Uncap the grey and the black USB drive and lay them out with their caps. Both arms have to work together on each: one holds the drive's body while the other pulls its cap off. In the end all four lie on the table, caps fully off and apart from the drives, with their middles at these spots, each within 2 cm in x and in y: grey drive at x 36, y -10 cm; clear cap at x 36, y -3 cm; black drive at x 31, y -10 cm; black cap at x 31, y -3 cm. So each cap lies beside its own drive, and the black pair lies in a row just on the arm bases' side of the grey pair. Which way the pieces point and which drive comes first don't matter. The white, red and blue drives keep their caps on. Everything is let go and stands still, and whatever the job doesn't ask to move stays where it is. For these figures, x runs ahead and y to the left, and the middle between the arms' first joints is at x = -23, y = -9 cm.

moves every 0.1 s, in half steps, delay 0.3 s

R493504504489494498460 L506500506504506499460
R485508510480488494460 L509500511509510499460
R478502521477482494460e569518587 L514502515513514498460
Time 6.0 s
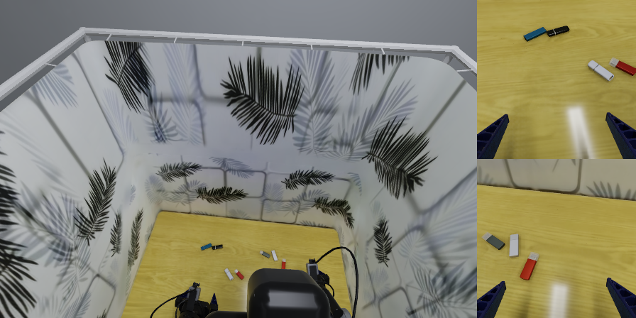C547 R575786350489556582599502511104e585746228 L466789326515558580598500482104e448726209

R474506522472480494460e576514605 L517502518515518497465
R472508526473476491470 L518504520515520497477
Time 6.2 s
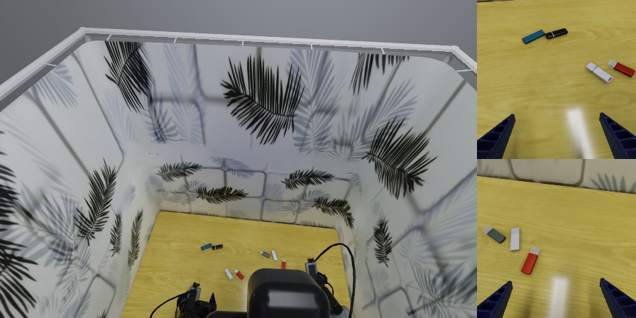C547 R574788349488561578599502514081e587747231 L467789327517556581598500480081e446726209

R465508527473474491486 L519504521514520500491
R465510530473474491500 L523504523516522499500
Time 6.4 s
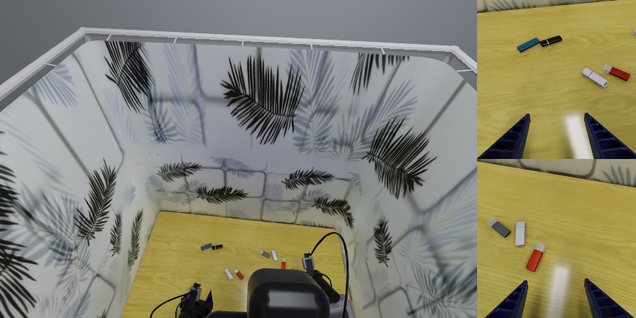C547 R572789351484569571598502520052e593749241 L468788329522552583597500475052e442726211

R461510532476474492500 L525502527515524497500
R458514535480470494500 L524504530516526499500
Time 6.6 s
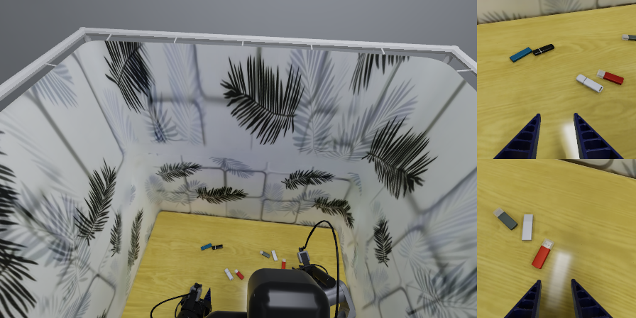C547 R569790353480577561596502528032e598750252 L470788331528547584595501468036e435726214

R455516534480468494500 L526502533518528498500
R455518537482468495500 L530506535516530499500
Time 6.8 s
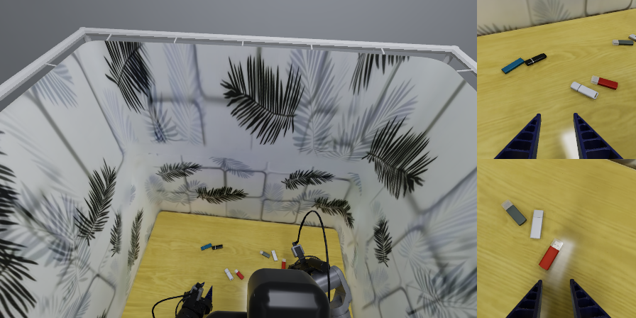C547 R564791357477584549592502539030e599750267 L473788334537540584591503458036e427727221

R450518537489464498500 L532504539517532501500
R451522535496464501500e495474565 L534502540517532501500
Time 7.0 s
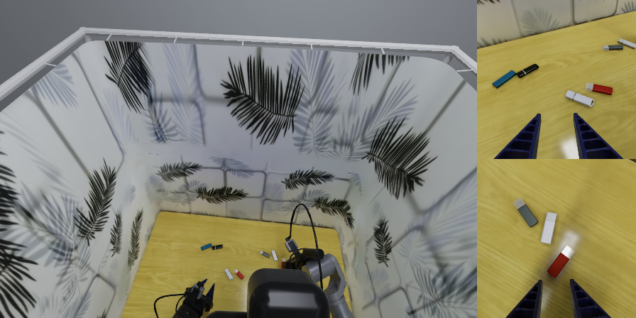C547 R559793360473588540587504550030e599748278 L476788338546534582586505450036e420727229

R454522535499464503500e495476551 L531504540514532500500
R477514520501480502500 L518504524508520502500
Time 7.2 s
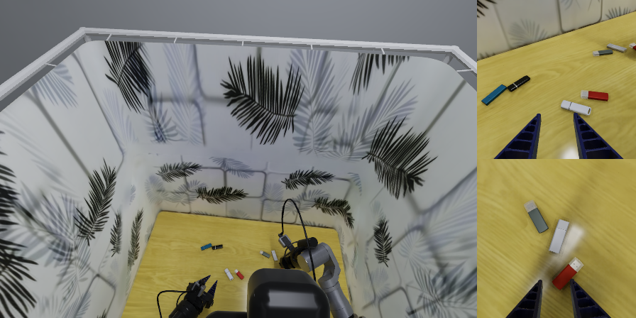C547 R554795364469589532579506561030e598746286 L480788341555529578580509441036e415728238

R479512516506482506500 L518504524507520503500
R473518518512474507500 L525504524508524502500
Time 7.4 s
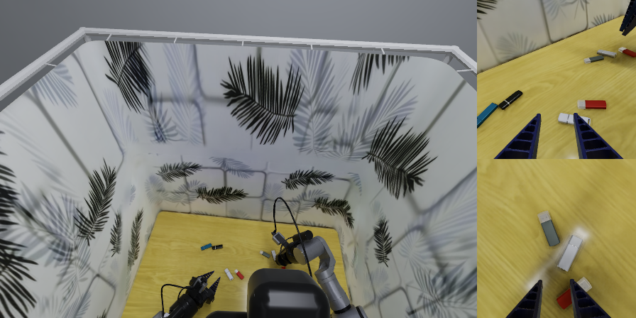C547 R549797367464589528570506571030e597744291 L483788345564524573573511433036e411728248

R483514514508482504500 L514502525507518503500
R487510509509484506500 L513504516504514502500
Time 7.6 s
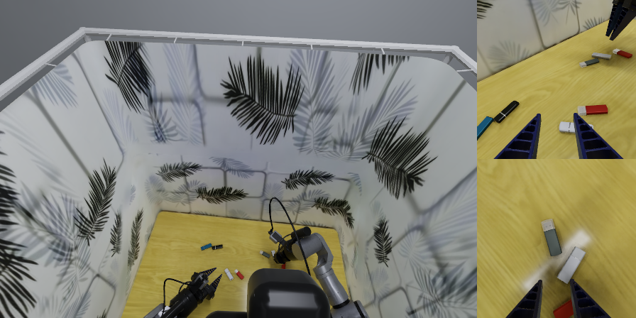C547 R548797369462588527567506574030e597743293 L484789347567524571570513430036e409728254

R485510510512482507500 L514502517504516502500
R492514505509486506500 L513500520505514504500
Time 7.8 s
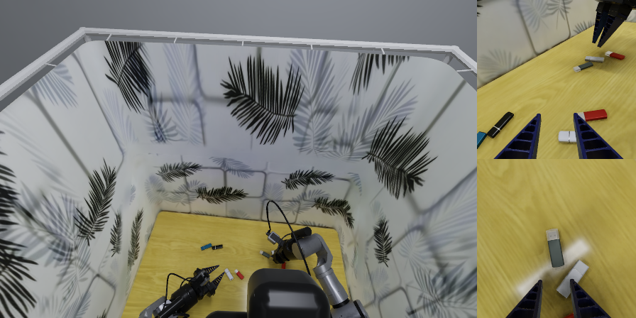C547 R545799370457586527560504580030e597743293 L486788349572522566564515425036e408727261

R497510502505492504500 L506502513504508502500
R500508500 L507502507503508501500
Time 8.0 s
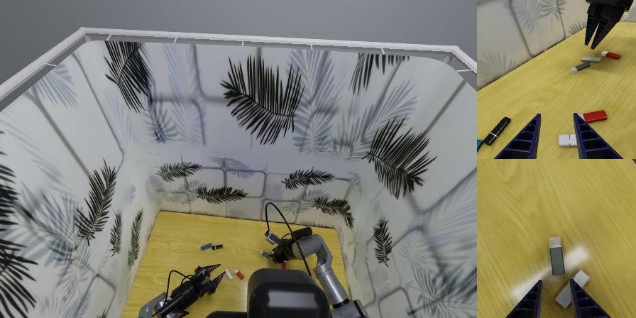C547 R543800372453583528553502585030e597743293 L488789351576521561559517421036e408727266

R498508501501498502500 L507504507501508502500
R497508502 L507500510501508502500
